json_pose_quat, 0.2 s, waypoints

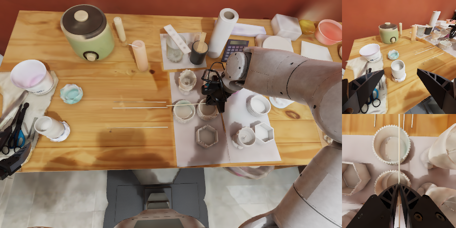R 436 -211 55, -2 21 -98, 100 8 -1, 2. L 257 405 192, 75 -32 -58, -41 -91 -2, 90. Camera 146 1 721, 34 -7 -94, -3 -100 7
{"right": {"position": [0.436, -0.211, 0.055], "rotation": [0.078, -0.677, -0.729, -0.068], "gripper": 0.002}, "left": {"position": [0.257, 0.405, 0.192], "rotation": [0.086, 0.869, -0.189, 0.450], "gripper": 0.090}}

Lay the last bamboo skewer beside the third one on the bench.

{"right": {"position": [0.425, -0.189, 0.078], "rotation": [0.076, -0.679, -0.727, -0.071], "gripper": 0.000}}
